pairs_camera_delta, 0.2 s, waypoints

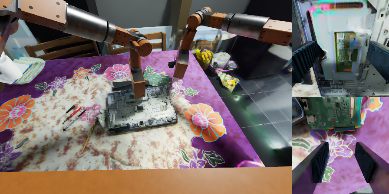R 160 -112 733, -3 54 84, 22 -82 53, 38. L -39 -10 669, -1 64 77, 20 76 -62, 68. Base. Head 0 52. Camera 552, 0 -63 -77

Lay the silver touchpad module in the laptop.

R: position x=+0 y=+0 z=+0 rotation rx=+0.1 ry=+0.0 rz=+0.1 grip=-1 | L: rotation rx=+0.1 ry=+0.0 rz=+0.0 grip=-3 | head pan=+0.0 tilt=-0.1
